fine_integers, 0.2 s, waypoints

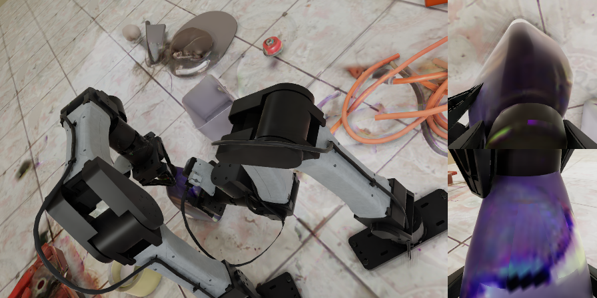R 281 171 106, 67 73 -12, 74 -68 0, 67. L 303 195 173, -3 -1 -100, 100 -2 -3, 55. Camera -225 -83 708, 67 18 -72, -29 -83 -48
28142,17073,10634,-18516,-8152,-16412,6713,30293,19464,17268,-22346,-21885,341,5508

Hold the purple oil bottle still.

27951,17018,10440,-18565,-8121,-16421,5240,30247,19549,17853,-22431,-21974,-29,3446
